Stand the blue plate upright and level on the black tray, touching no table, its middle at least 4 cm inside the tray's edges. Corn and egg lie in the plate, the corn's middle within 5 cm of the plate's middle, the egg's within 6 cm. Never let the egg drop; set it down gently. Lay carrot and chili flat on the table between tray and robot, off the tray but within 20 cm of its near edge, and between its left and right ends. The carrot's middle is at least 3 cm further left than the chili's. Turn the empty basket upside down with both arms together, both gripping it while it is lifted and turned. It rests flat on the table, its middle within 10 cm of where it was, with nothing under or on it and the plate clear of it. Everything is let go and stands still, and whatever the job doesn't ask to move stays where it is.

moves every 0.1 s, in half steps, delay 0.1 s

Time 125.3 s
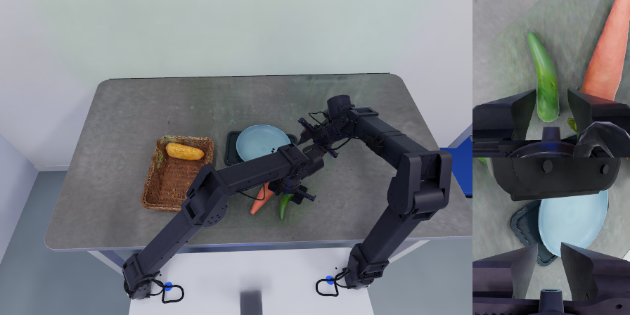C555 R549690394453583528429445543026 L536710360505599511414498552038

L427408519490534498518
L390450537482556497518
L371486552482568493518
L371496556487572485510
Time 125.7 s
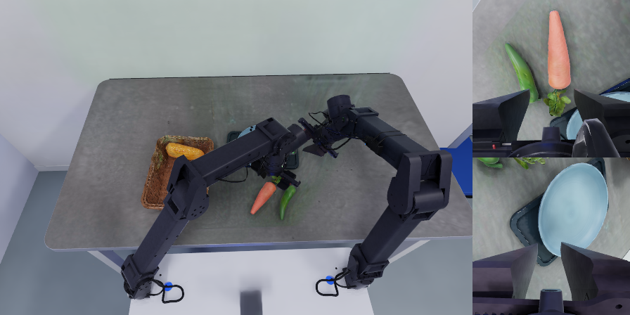C555 R549690394453583528429445543026 L521695366508600503428503569056

L381494550493574474506
L385492551498572468500
L383490554508568464500
L385492553516566461500
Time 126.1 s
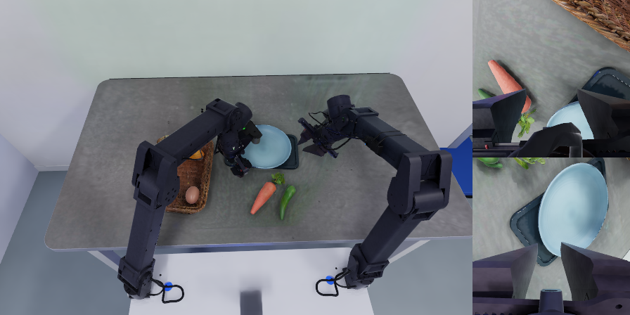C555 R549690394453583528429445543026 L494696377519598493462514591064

L387490555526564457500
L389490557532564455500
L393488555536560458500
L397488551536558460500
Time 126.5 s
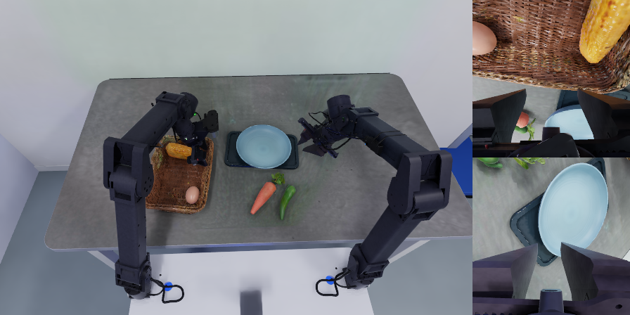C555 R549690394453583528429445543026 L468695389538592497499504600064

L420492538532548467500
L441492527525538471500
L469490515517528477500
L482490509513520483500
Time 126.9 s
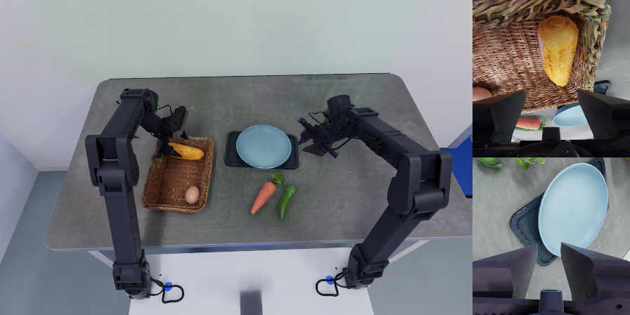C555 R549690394453583528429445543026 L451695398552585502524484596064

L494490502507514486500
L498490502505508488500
L504490496500504490500
L510490494498502490500
